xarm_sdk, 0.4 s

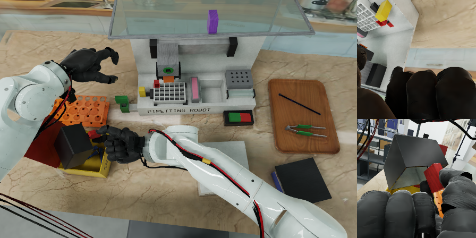R 369 250 163, 27 88 39, 33 -47 82, 21, tips -25 -117 187, -9 -151 197, -24 -119 108, -11 -113 98, 0 -120 88. L 553 232 205, 9 -64 -76, 99 13 1, 42, tips -51 126 202, -39 172 197, -32 128 106, -16 126 95, -5 130 83. Camera 164 13 777, 41 3 -91, 9 -100 1
right.set_servo_cartesian([368.6, 249.7, 162.6, 64.5, -24.5, 174.2])
right.set_gripper_position(186)
right.move_thumb(-25.2, -116.5, 186.6)
right.move_index(-8.6, -150.5, 196.9)
right.move_middle(-24.1, -118.9, 108.3)
right.move_ring(-11.0, -113.1, 98.4)
right.move_little(0.0, -120.2, 88.3)
left.set_servo_cartesian([552.8, 232.0, 204.8, 179.4, 40.2, 96.9])
left.set_gripper_position(389)
left.move_thumb(-51.3, 125.8, 201.8)
left.move_index(-39.3, 171.9, 196.9)
left.move_middle(-32.1, 128.0, 105.6)
left.move_ring(-15.7, 125.8, 94.9)
left.move_little(-5.2, 130.1, 83.0)

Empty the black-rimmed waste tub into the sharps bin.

right.set_servo_cartesian([372.0, 239.4, 151.0, 56.8, -31.3, 174.0])
right.set_gripper_position(0)
right.move_thumb(-25.7, -116.8, 186.6)
right.move_index(-8.8, -150.8, 197.1)
right.move_ring(-11.1, -113.3, 98.2)
right.move_little(-0.1, -120.2, 88.3)
left.set_servo_cartesian([552.9, 232.2, 204.8, 179.3, 40.1, 97.0])
left.set_gripper_position(410)
left.move_thumb(-51.0, 125.7, 201.9)
left.move_index(-38.9, 171.3, 196.8)
